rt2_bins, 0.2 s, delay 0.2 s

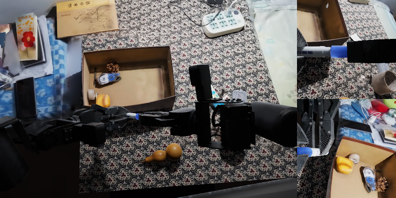R 308 66 222, 26 71 -66, 29 -71 -64, 17. L 331 131 169, 30 -70 -64, -91 -1 -42, 15. Camera 156 72 842, 31 -2 -95, -7 -100 0

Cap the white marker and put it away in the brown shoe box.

0 130 132 124 128 128 128 255 128 128 128 128 128 128 255
